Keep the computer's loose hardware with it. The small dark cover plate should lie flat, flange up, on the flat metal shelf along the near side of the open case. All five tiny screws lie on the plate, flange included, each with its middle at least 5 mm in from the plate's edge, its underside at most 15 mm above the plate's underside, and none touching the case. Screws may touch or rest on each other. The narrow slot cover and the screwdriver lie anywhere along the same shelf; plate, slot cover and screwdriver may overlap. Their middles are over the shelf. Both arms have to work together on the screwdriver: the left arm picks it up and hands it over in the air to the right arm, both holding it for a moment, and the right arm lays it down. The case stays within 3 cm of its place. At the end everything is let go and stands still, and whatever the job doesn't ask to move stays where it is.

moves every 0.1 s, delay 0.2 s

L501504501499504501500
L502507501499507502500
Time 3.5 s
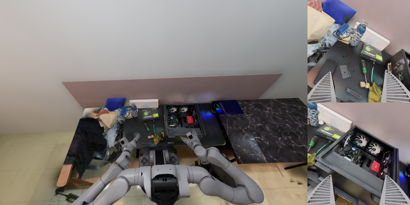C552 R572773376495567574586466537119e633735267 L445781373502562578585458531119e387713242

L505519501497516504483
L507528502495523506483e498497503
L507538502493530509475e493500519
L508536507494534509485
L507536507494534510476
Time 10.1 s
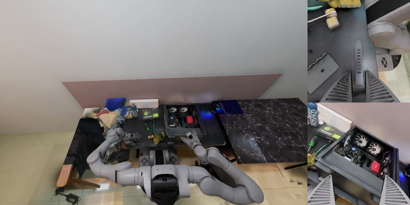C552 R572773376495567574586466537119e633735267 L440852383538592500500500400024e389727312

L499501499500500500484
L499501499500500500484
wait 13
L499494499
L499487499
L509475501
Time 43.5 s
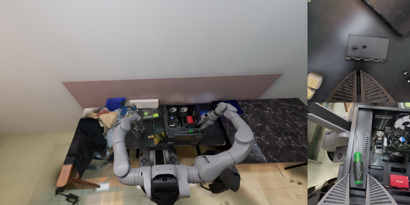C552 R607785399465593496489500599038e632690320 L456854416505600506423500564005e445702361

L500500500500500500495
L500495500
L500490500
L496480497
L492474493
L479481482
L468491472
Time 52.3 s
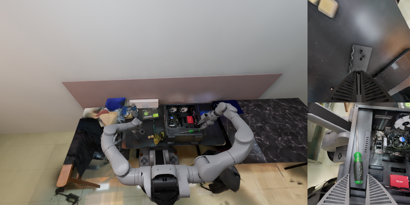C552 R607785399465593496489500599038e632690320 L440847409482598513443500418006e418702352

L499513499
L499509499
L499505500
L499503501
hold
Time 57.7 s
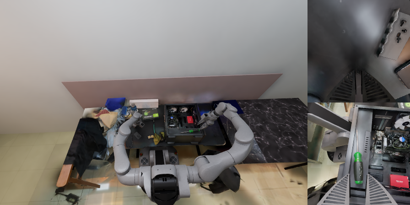C552 R607785399465593496489500599038e632690320 L433854435477597512451500413013e441718358

L502501499500501500487
L500500500500500500494
L499500500500500500494
L499500500500500500494
L499493500
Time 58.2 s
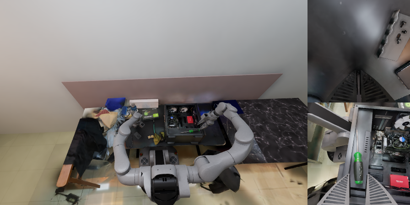C552 R607785399465593496489500599038e632690320 L434854435478597513450500413006e440716358

L499487500
L499478497
L498474493
L499481484
L500490477
L501495470
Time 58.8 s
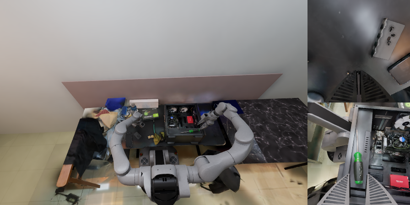C552 R607785399465593496489500599038e632690320 L435848431478597512450499414006e433711358

L501496469
L502499471
L502502473
L500508485
L498513497
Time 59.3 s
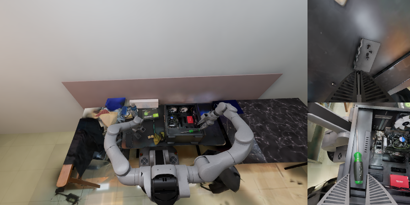C552 R607785399465593496489500599038e632690320 L438848413478597511450499413006e422706354

L498513502
L498509503
L499505504
L499502504
L500500504
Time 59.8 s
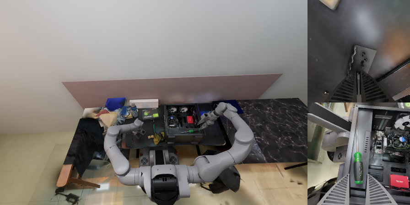C552 R607785399465593496489500599038e632690320 L438852412478597512451499413006e422708354

L500499504
L499499504
L499499504
L499499504
L499499503
L500499502
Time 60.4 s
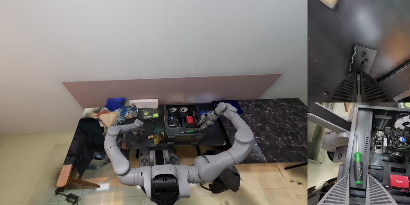C552 R607785399465593496489500599038e632690320 L438853412478597512450499413006e422709354

hold
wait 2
L500500501500500500514
L500500500500500500506
L500500500500500500505
hold
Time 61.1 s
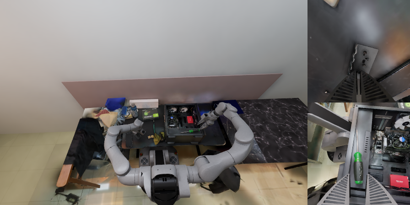C552 R607785399465593496489500599038e632690320 L438853413478597512451500413013e422709354

hold
hold
L500494499
L500487499
L498480504501506500500
L497478509501512501500
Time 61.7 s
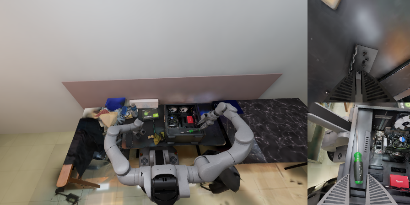C552 R607785399465593496489500599038e632690320 L439851412478597512450500413013e421707353

L498485513501520501500
L499493517501525501500
L499498517501527501504
L498498518501527501500
L497498517501527501505
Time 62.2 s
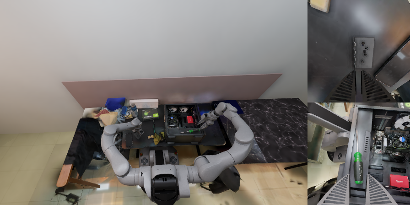C552 R607785399465593496489500599038e632690320 L438846418482596521426501433013e418702352

L497498518501528501500
L497498518501529501500
L497498519501530501500
L497498517501527501500e503500501
L497498515501524500500e503502502
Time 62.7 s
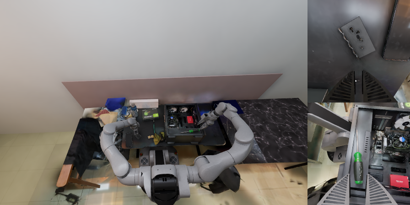C552 R607785399465593496489500599038e632690320 L437846428496595530401501484017e419699353

L497501511500522500500
L496501511500521501500
L498499513501520500500
L498499513501519500500
L497499513501518500500
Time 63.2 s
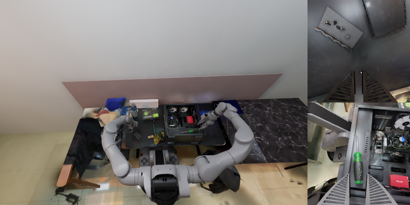C552 R607785399465593496489500599038e632690320 L437845435509595531403501525017e423700354

L498500512501519501500
L499503513501518500505
L501506513501516500505
L499512508501509500500
L500516503501504500500
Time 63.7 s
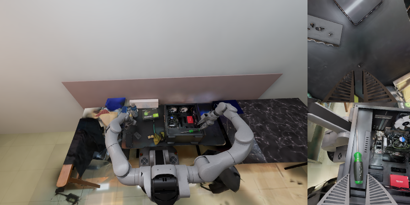C552 R607785399465593496489500599038e632690320 L436846441519594528416501554020e429704357

L499514500
L500509500
L499504501
hold
hold
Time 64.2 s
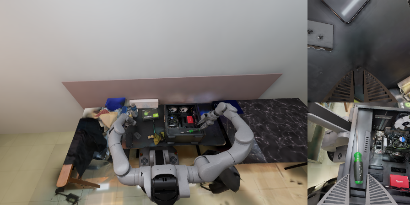C552 R607785399465593496489500599038e632690320 L436851441520594528418500557021e433711358

hold
hold
hold
hold
hold
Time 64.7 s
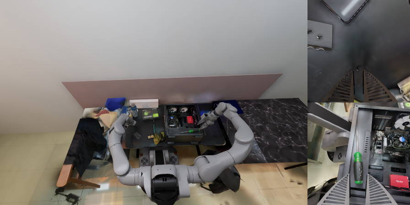C552 R607785399465593496489500599038e632690320 L436851441520594528418500557021e433711358

hold
L500503499
L499507499
L499507499
L500506500
L501504500500500500493
L501503500500500500493
L502501500500500500494
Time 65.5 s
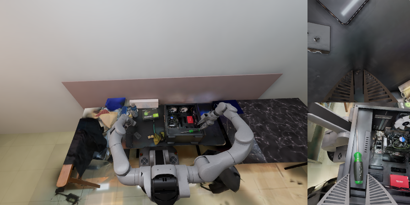C552 R607785399465593496489500599038e632690320 L435854441519594528418500557019e434714357

L502501499
L502501499
L502501499
hold
L502501499500499500487
L502501499500499500487
L501500499500500500495
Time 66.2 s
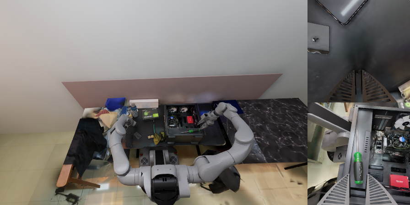C552 R607785399465593496489500599038e632690320 L435854441519594528418500557009e434714357

L501500499500500500495
L501501499500500499495
L501495500
L501489500
L500479497
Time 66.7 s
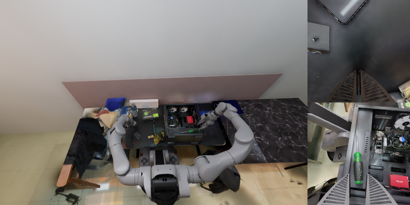C552 R607785399465593496489500599038e632690320 L436854441520594528418500557006e433712357

L498473495
L498479486
L498488478
L499495470
L500495468
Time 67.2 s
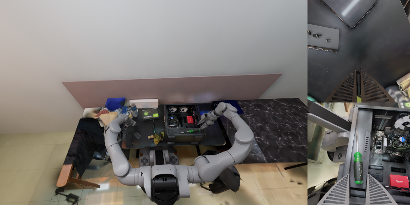C552 R607785399465593496489500599038e632690320 L436846435519594528418500558006e424701355

L500496463
L500496461
L501499467
L502502476
L501508488
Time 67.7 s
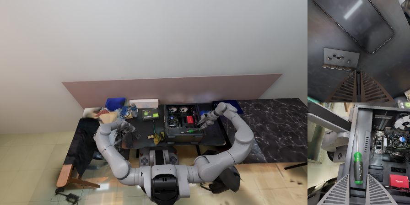C552 R607785399465593496489500599038e632690320 L437846416520594528418500557006e412694348

L500511497e496511498
L499510500e498511500
L496509498
L497506499
L499503501
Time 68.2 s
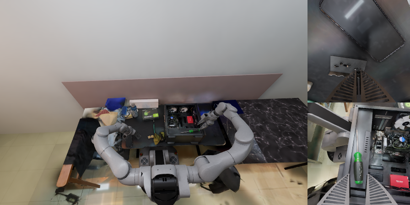C552 R607785399465593496489500599038e632690320 L437850413520594528418500557006e409695346

L501500502
L501499503
L501499503
L500499502
L500499502
L500499502
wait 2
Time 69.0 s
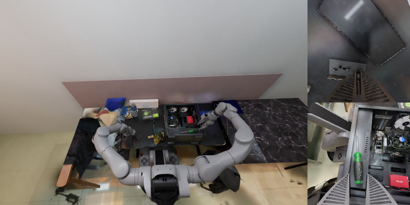C552 R607785399465593496489500599038e632690320 L437851413520594528418500557006e409697347

hold
L500500501500500500514
L500500500500500500507
L500500500500500500505
hold
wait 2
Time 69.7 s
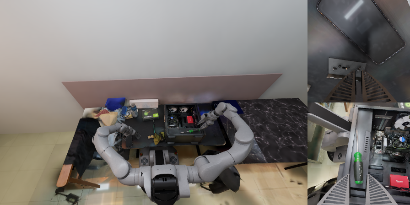C552 R607785399465593496489500599038e632690320 L437851413520594528418500557012e409696346

L500494499499499500500
L500488499
L501486501500489500500
L502489501500480500500
L504494499500477500500
L503499498500475500500
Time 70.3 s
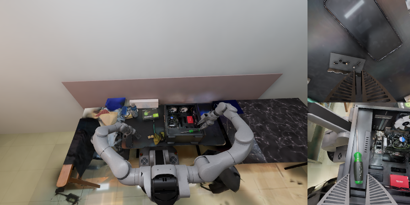C552 R607785399465593496489500599038e632690320 L438847414515594531411500545012e408694345

L505502497500473499500
L506502497500472499500
L506502498500471499504
L507503498500469499500
L507504498500468500500e506522505
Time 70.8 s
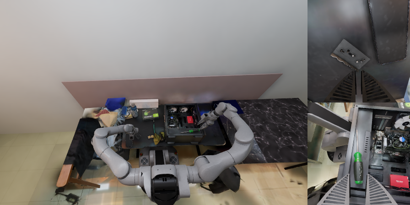C552 R607785399465593496489500599038e632690320 L439845416499593536400500498013e407698345

L508504497500469500500e510524507
L506508492499469500500
L507506494499470500500
L506505497500477500500
L504505497500483500500
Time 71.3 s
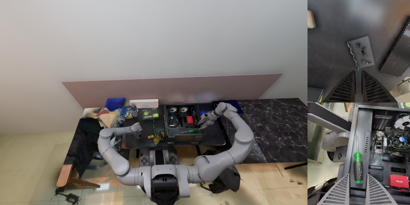C552 R607785399465593496489500599038e632690320 L441845417481593532414500449015e411705348

L502506497499490500500
L501506498499496500500
L500504498
L500502498
hold
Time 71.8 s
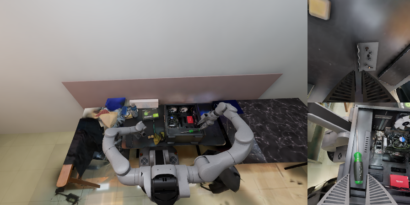C552 R607785399465593496489500599038e632690320 L443847416474593528426500433015e417710351

hold
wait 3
L504503496
L508505491500499500500
L510510488
L509513488
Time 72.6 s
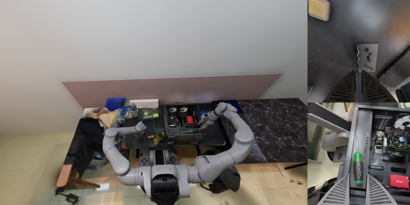C552 R607785399465593496489500599038e632690320 L443847415474593527427500432015e418710351

L505511493
L503509497
L501505501
L500504501e505497503
L499502502e504495503
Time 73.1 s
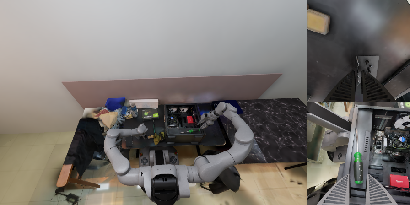C552 R607785399465593496489500599038e632690320 L446852411474593526427499431015e420713352

L501498504
L500498502501500500485
L500499501500500500485
hold
hold
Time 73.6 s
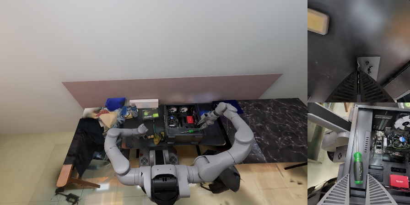C552 R607785399465593496489500599038e632690320 L446853412474593527427500431002e421713353

hold
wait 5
L500496500
L499492500
L501482498500502500498
L502474496500503500498
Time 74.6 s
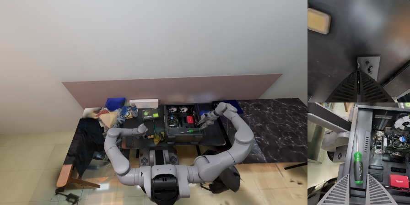C552 R607785399465593496489500599038e632690320 L447851412475593527427500432002e420711352

L508466496501508500498
L512464495501513500498
L511469495501512500498e492471496
L508474497501509500498e496474498
L508481501501506500498
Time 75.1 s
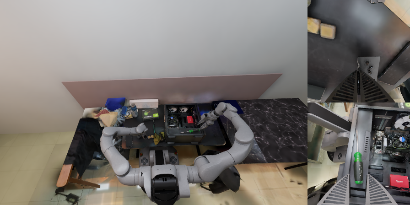C552 R607785399465593496489500599038e632690320 L450838408479593530418499443002e415702351

L505488501500504500498
L501495499
L499498499
hold
hold
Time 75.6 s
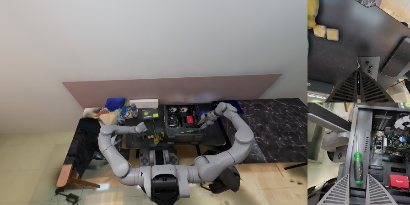C552 R607785399465593496489500599038e632690320 L453833409481593532414500448002e414696350

L502498498500502500498
L505495498500504500498
L511488499501509500498
L516483499501513500498
L524476498501518500498e501476497
L529472497501521500498e501472496
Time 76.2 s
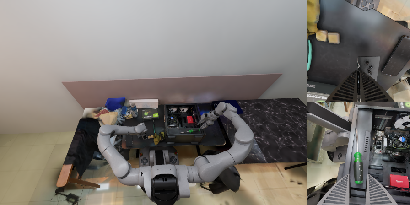C552 R607785399465593496489500599038e632690320 L457829407484593533409500458002e414692349

L534466499501524500498
L534467498501525500498
L532467497501525500498
L532468496501525500498
L532467496501524500498
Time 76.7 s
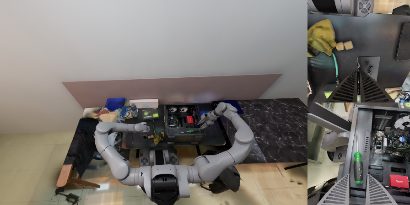C552 R607785399465593496489500599038e632690320 L471817405497593536400500493002e414681347

L533467496501524500498
L533468496501525500498e502482494
L532470497501525500498e504485495
L532477495500524500498
L534479495501524500498
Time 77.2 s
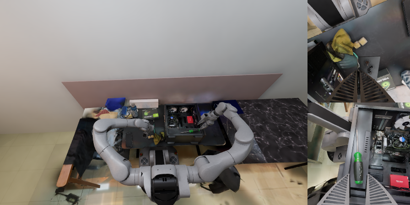C552 R607785399465593496489500599038e632690320 L489801401515593534408500539002e416670344

L536484495501524500498
L538488495501524501498
L540493494501524501498
L542497493500525500498e523506513
L541502491499524500498e524510514
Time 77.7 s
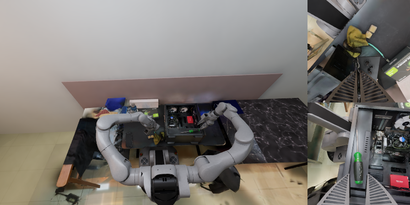C552 R607785399465593496489500599038e632690320 L506793399527593527429500571002e423665346

L540506490499523501498
L541504490500523501498
L540503491500522501498
L539503491500521500498
L539502492500521500498e531510508
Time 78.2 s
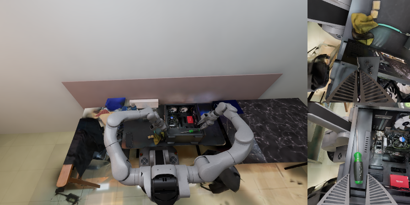C552 R607785399465593496489500599038e632690320 L528793396535593512468499595002e438668352

L537505492500519500498e530512507
L532512492499517500498
L524517494499511499498
L515520497500506499498
L507517498500503500498
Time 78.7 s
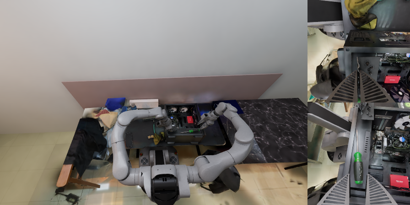C552 R607785399465593496489500599038e632690320 L543797394537593501497500600002e451671356

L504512498
L503508499
L502507501
L502504502
L502503502
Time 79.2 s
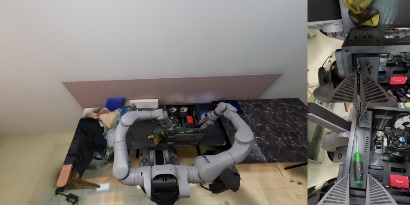C552 R607785399465593496489500599038e632690320 L545802393537593500500500600002e454675357

L502501502
L502501502
L502500502
L502500502
hold
hold
